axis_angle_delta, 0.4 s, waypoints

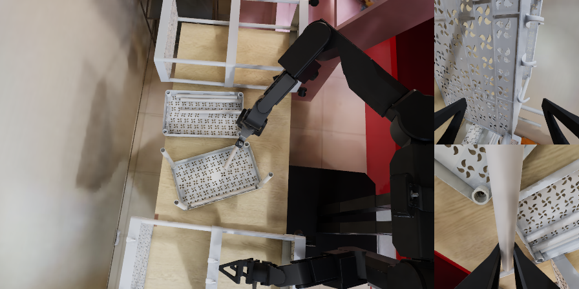R 414 -288 88, 8 -16 -98, 92 -38 13, 15. L 441 232 191, 92 0 -38, 38 1 92, 99. Camera 494 122 1285, 3 -26 -97, -99 -11 0

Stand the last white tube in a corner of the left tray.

right position: -0.6 1.6 2.1; rotation: 0.81 -0.54 -0.22 18.6; gripper: 0.0
left gripper: 10.0
